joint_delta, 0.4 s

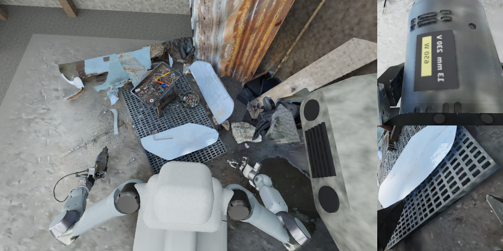R joints -107 34 29 92 77 -15 -33, 275 -310 133, 56 61 -57, 7 -72 -70, 101. L joints 118 -35 -36 -63 -60 -20 28, 173 643 69, 70 -3 -72, -3 -100 1, 86. Camera 22 -4 1501, 34 0 -94, 5 -100 2

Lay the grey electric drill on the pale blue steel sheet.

R500500500500500500500501 L554508449457493503493460
